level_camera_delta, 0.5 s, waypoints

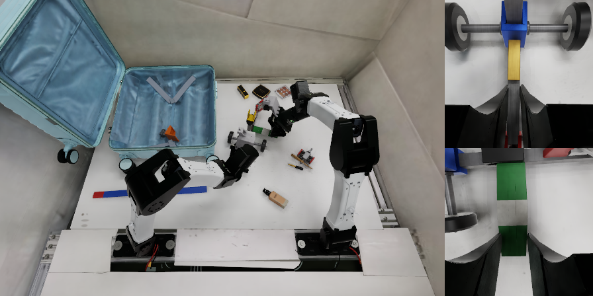R 206 809 555, -61 77 16, 35 8 93, 32. L 71 823 440, 26 55 80, 95 1 -32, 14. Camera 850, -1 86 51, 100 1 0

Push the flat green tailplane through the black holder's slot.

R497500497499499502468 L499500500500500500486
